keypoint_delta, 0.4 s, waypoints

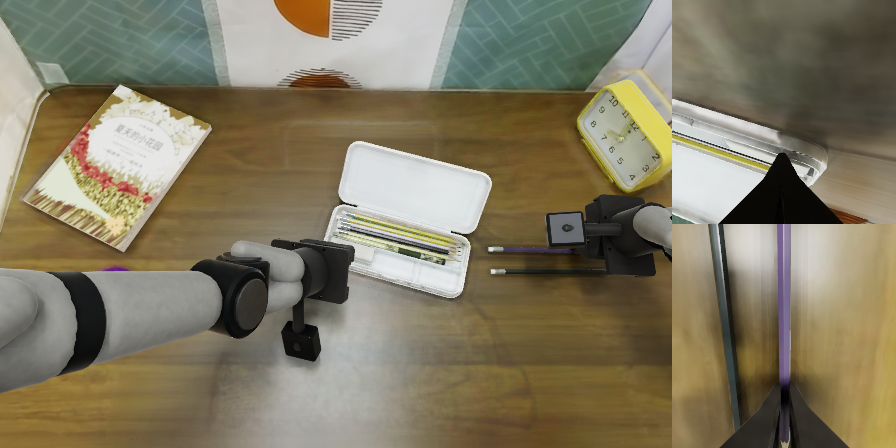R 364 647 249, -17 97 15, 1 -15 99, 5. L 16 637 226, 40 80 44, -91 32 26, 0. Camera 664, 2 92 40, 100 -3 0

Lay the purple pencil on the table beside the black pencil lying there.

R500502500500500508500501499 L500501499498502499498502499
